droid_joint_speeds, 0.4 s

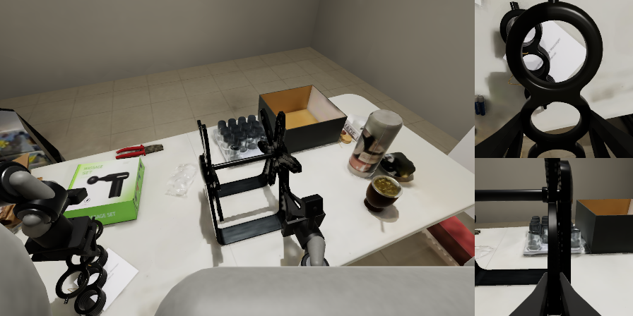R joints 43 28 -16 -128 -3 -12 4, 422 -73 159, 96 28 0, 28 -96 0, 9. L joints -79 76 -111 -92 108 38 8, 267 407 167, -2 -1 -100, 14 -99 1, 55. Torso joints 677. Base. Camera 61 60 679, 70 0 -72, 0 -100 0

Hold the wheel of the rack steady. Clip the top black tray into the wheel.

[0.00, 0.00, 0.00, 0.00, 0.00, 0.00, 0.00, 1.00, -0.52, -0.03, -0.03, -0.47, -0.49, 0.45, -0.15, 0.84, 0.000, 0.000, 0.000, 0.000]
